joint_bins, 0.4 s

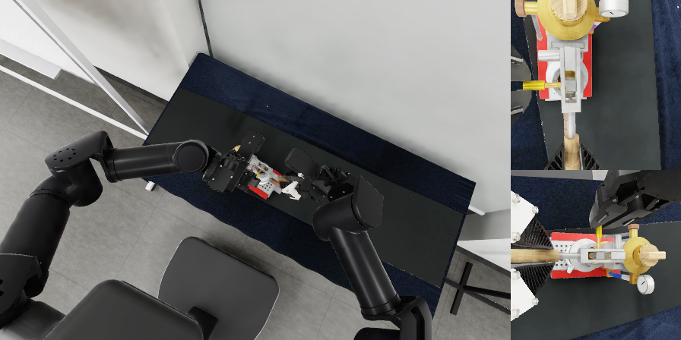R joints -56 -39 63 -98 -9 52 61, 500 -71 210, 5 42 -91, 99 -12 0, 18. L joints -55 30 -74 -90 123 37 62, 460 24 212, 25 -19 -95, -14 -98 16, 10. Camera 273 -83 1174, 22 12 -97, 45 -89 -1

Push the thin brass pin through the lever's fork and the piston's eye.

128 128 128 128 128 128 128 0 125 124 128 135 128 131 125 0
